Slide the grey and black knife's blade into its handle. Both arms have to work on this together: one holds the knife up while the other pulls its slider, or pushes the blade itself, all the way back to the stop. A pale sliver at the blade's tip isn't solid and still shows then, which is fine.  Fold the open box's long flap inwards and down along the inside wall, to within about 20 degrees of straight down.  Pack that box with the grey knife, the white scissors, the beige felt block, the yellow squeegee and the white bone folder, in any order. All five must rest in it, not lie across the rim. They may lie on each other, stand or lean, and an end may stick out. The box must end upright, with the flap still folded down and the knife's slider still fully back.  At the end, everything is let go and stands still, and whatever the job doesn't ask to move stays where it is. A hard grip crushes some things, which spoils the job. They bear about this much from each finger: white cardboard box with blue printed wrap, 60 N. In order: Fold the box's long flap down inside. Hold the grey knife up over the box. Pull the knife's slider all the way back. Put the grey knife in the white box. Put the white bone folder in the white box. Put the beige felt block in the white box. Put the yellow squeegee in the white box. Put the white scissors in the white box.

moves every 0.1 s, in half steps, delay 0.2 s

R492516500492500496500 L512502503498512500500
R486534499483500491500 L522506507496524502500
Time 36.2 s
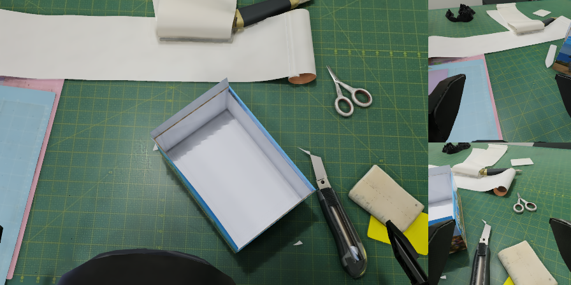C573 R564631268464526590593507535082e551631195 L426631268536525590593498463082e440641205

R472566498467500482500 L545512511494546504500
R462588496457500477500 L559516512492560506500e454470499
R456600497448498475475 L571518516491570509500e442464508
R454602497448498473475 L579518515490576507500
R460594496453500477486 L579520515492578508500
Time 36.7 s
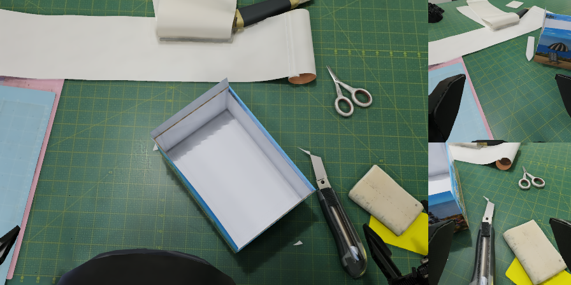C573 R558644268468550581594505534071e551630194 L435634270562532571575499434082e434638207

R465584492459502480500 L579522511491578511500
R478572493471502486500 L572524506489574519500e445458559
R486566493481500491500 L572522504489574525500e448450565
R492552496492500494500 L572518500492572529500
R498538500 L570518498494568532500
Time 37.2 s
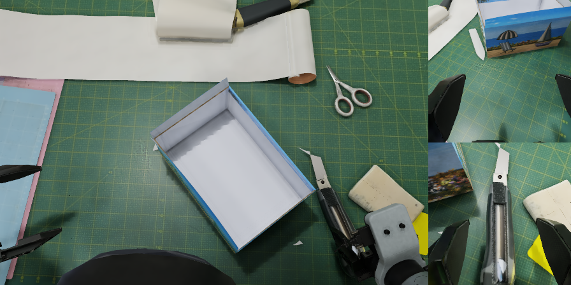C573 R552662267476574563594502533058e555629196 L451638273586546524527499404082e422630219

R500520500e504494496 L564520490496562540500
R502510500e508492498 L557522487499560548500e481432581
L555520483505558552500e489426581
R496500500 L551518481507554554500
L553520477511550551460
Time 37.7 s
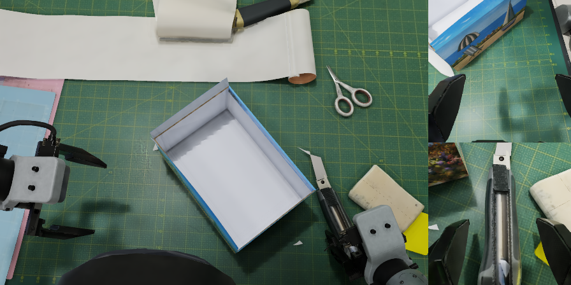C573 R552667267478575563594500533058e555629196 L465640273568572486478502402082e418619238

L543522477517544557460
L535522478519538553460e541468582
L527518482521532547473e545462573
L527518486523534543485
L536516492529538542495
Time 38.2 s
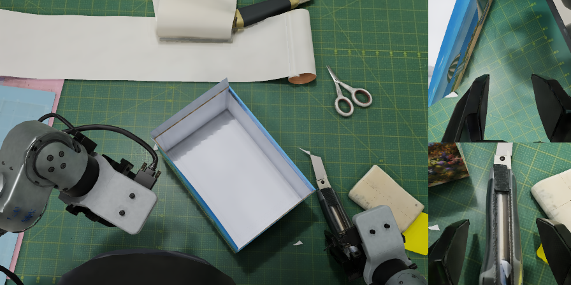C573 R552667267478575562594500533058e555629196 L476642269530593481445501417028e425610257

L539516508530538538500
L539518520530536532500
L532518528521526521500
L526512532519520513500e541464520
L516504525512508505500e519468509
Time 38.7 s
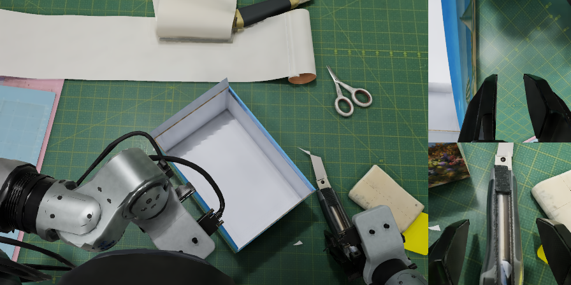C573 R552667267478575563594500533058e555629196 L485646269502600494422498438023e439603270

Re508494502 L509498513506504502500
Re508494502 L504496506
L507492510
L507490510506500498500
L507490510506500498500
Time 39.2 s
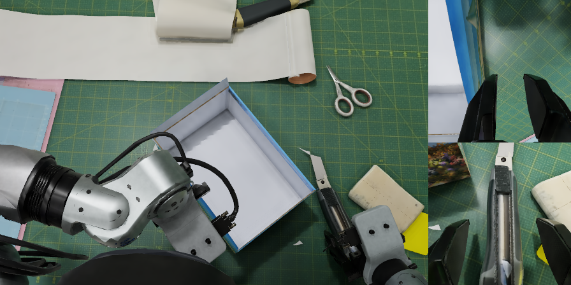C573 R551667267478575563594500534058e556628196 L486648271498600497419497441023e444600272

L504492508
L504494506
L504496504
L502496504
hold
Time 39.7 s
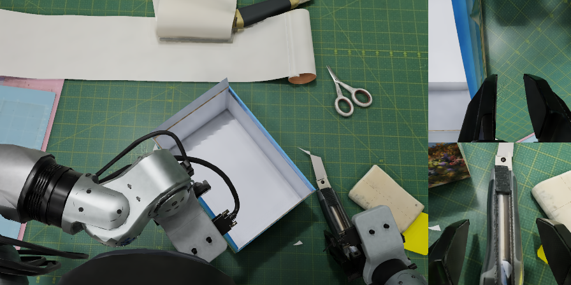C573 R552667267478575563594500533058e556628196 L487647272499600499419498441023e444599272

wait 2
R500504500 L502500504
R500508502498498500500 L506500506
R502510502 L508502508
R502510502498498500500 L508502506
R502510500 L508502506e508474502
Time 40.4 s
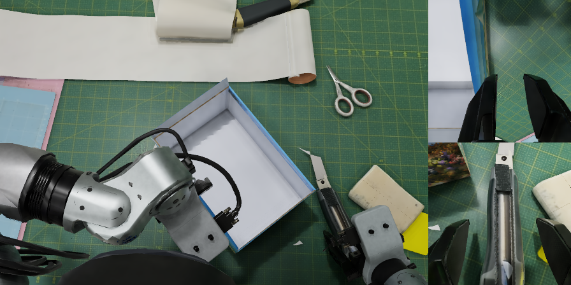C573 R552668267477575562594501534058e556628196 L488647272499600499420499441023e445599272

R502510500 L508502506e508470502
R502510500 L504506500
R500510500 L504512500494498500500
R500508500 L502506500
R502508500 L502506502e506484500
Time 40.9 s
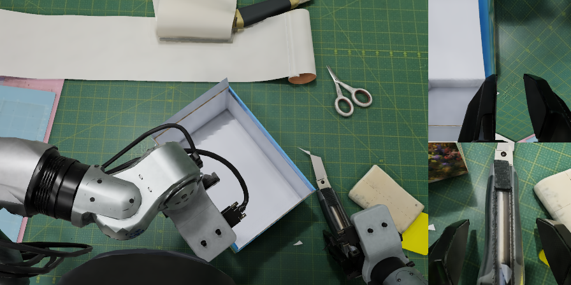C573 R552670267476575562594501534058e556628196 L490647274500600501419500441023e446595273

R502508500 L504506502e508482500
R502508500 L504506502
R502508500 L506508500
R502508500 L506506502
R502508500 L506504506
